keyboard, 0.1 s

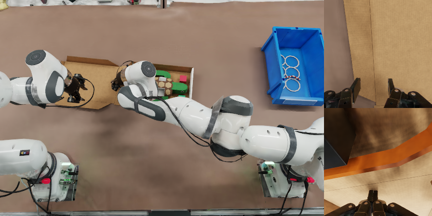R -265 1018 536, -59 77 24, -37 0 -93, 1. L -386 945 434, 13 99 9, 13 -10 99, 48. Camera 1036, 0 93 36, 100 0 0

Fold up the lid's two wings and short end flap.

R> x1 L> d4 f2 s3 z17
